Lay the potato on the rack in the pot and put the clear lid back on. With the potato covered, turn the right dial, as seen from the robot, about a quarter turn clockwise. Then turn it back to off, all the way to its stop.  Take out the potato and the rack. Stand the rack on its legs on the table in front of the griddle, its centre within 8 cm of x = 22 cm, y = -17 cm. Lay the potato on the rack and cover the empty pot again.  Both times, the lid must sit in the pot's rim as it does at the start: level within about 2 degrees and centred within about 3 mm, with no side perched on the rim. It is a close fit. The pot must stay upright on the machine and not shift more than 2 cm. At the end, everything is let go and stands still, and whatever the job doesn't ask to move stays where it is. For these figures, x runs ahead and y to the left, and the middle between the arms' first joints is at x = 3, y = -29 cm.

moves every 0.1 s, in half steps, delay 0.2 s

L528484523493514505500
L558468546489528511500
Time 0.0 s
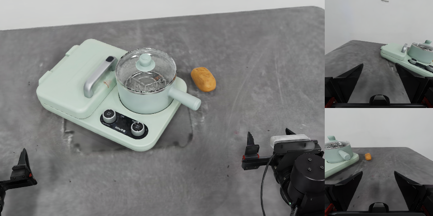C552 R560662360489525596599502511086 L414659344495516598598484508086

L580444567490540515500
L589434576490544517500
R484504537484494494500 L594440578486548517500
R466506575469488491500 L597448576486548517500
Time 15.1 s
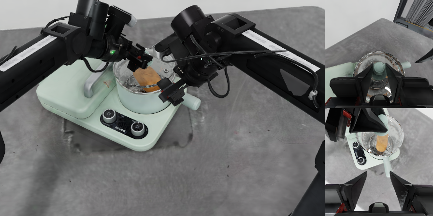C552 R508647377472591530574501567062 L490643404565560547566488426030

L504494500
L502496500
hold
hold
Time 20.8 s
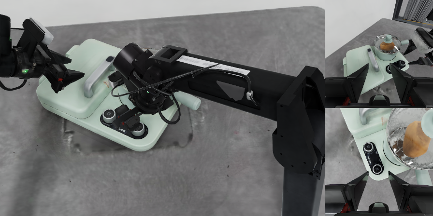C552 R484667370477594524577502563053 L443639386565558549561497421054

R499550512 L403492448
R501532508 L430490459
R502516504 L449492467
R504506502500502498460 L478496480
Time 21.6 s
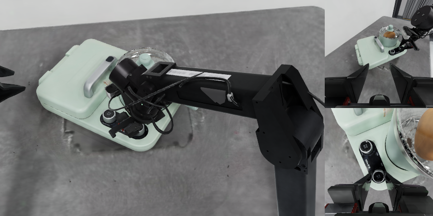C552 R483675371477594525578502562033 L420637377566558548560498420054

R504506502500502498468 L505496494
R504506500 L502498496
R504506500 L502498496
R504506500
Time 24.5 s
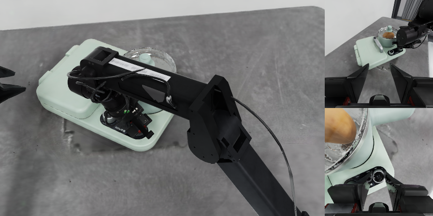C552 R485675371529594520560498420033 L421636376567558547559497420054

R488504503
R489504505
R489504505502484504490
R487504505501468506490
R489504505502452504490
R489504505500442504490
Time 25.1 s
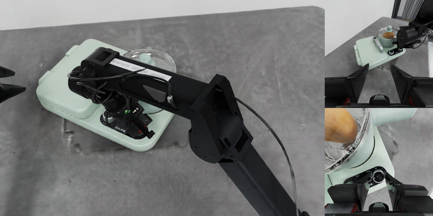C552 R485675371525594524570499428033 L421636376567558547559497420054

R489504505500432502490
R490504503498428502490
R490504501498422502490
R490504501498418502490
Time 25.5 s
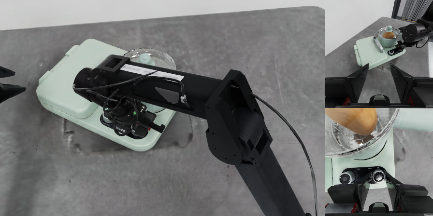C552 R485675372515594532590500457033 L421636376567558547559497420054

R490504499496418502490
R492502499496418502490
R494502497496418502490
R494502497496420500490
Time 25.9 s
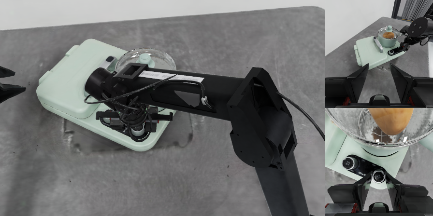C552 R484675372496594535599500511033 L421636376567558547559497420054

R496502498496426500490
R498502498498430500490
R498502498498438500490
R500502498498446500490
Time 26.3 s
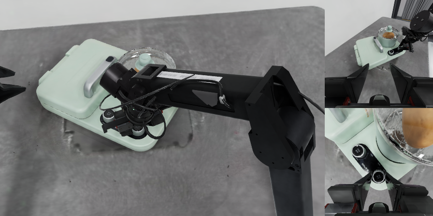C552 R483675371483594530587500549033 L421636376567558547559497420054

R500502498498466500490
R502502498498484500490
R502502498500490498490
R502502498500492498490
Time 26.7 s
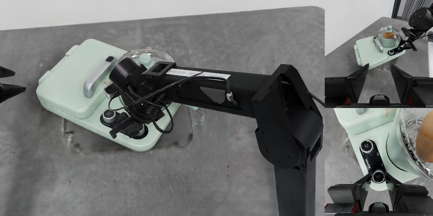C552 R483675371477594525576502565033 L421636376567558547559497420054

R504502498500492498490
R504502498500492498490
R502502498500494498490
R504502498
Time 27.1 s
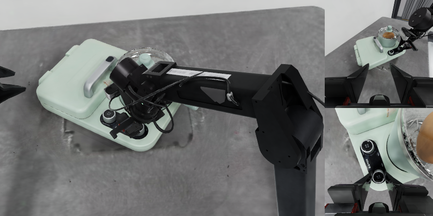C552 R483675371476594524575502566033 L421636376567558547559497420054

R504502498
R504502498500496498520
R504502498500496498520
R504502498498498498517
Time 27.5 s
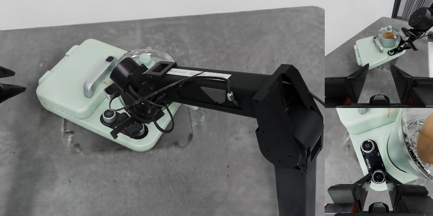C552 R483675371476594524574501568035 L421636376567558547559497420054

R500494500
R498494500
R498496498
hold
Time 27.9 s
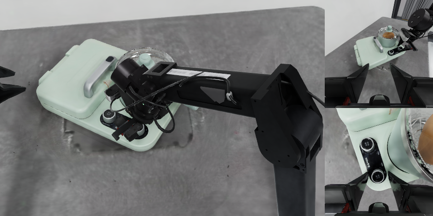C552 R483676371477594524573500569052 L421636376567558547559497420054

R505460494 L537502514
R511422491 L574504528
R546402503503502506505 L602504543
R581412512505502507505 L609504552
R602432523506502505508 L611504556502494502500
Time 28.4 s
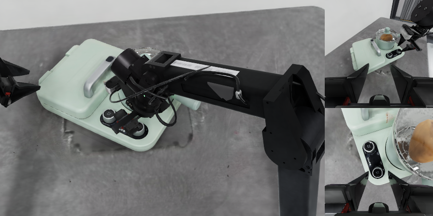C552 R486664371475594525573502568054 L434637379568557545557496418054

R598444522506498505506 L613504556502494502500
R575460516506496505505 L611506558500492502500
R553470512504496504500 L613500558502492502500
R524486502 L613500558504492500500
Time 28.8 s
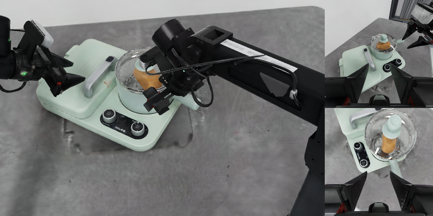C552 R507651377473591531576501565063 L460639389568559544557496418054

R504494496 L613502558504494500500
R498500496 L597510556504494500500
L583518553502494500500
L558524546502494500500
